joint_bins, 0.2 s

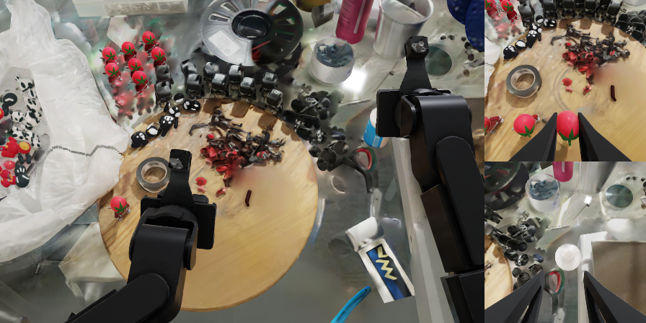R joints -33 9 19 -75 -15 -12 65, 602 -166 141, 64 6 -77, 8 -100 -1, 41. L joints 20 -27 -52 104 27 48 -50, 448 146 95, 73 -5 -68, -7 -100 0, 21. Camera 100 48 820, 50 3 -86, 5 -100 0

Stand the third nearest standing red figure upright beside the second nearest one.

128 128 128 128 128 128 128 107 121 132 133 121 128 120 135 0
